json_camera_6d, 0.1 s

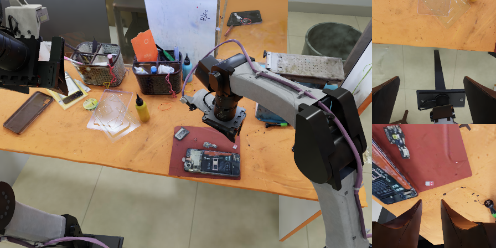R 137 33 761, 4 53 84, 52 -73 44, 25. L -301 -77 558, 10 10 99, 99 6 -11, 87. Camera 712, -4 -56 -83
{"right": {"position": [0.137, 0.033, 0.761], "rotation": [-0.855, -0.420, 0.305, 0.518, -0.733, 0.441], "gripper": 0.025}, "left": {"position": [-0.301, -0.077, 0.558], "rotation": [0.069, -0.993, 0.094, 0.992, 0.059, -0.109], "gripper": 0.087}}

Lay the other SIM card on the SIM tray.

{"right": {"position": [0.141, 0.046, 0.773], "rotation": [-0.844, -0.411, 0.344, 0.533, -0.711, 0.458], "gripper": 0.025}, "left": {"position": [-0.301, -0.077, 0.558], "rotation": [0.070, -0.993, 0.092, 0.992, 0.059, -0.109], "gripper": 0.087}}
